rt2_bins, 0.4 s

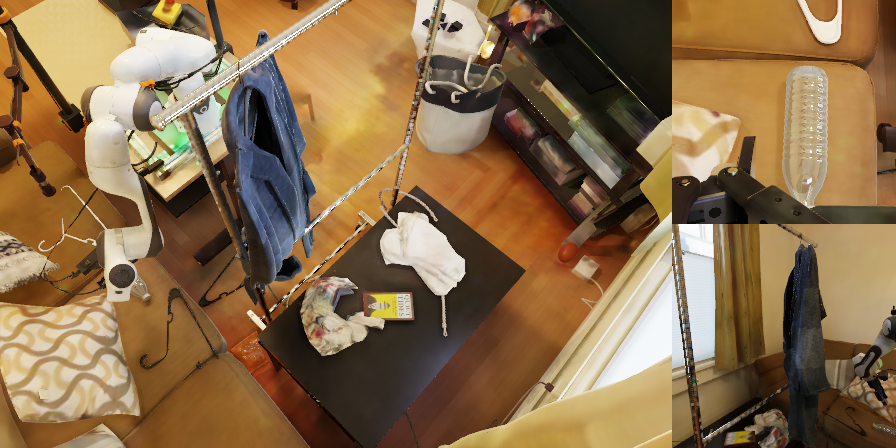R 243 -567 218, -58 -4 -81, -7 100 0, 89. Camera 1223 -482 1827, -33 32 -89, 69 72 0

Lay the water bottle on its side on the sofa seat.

0 128 128 128 128 128 128 0
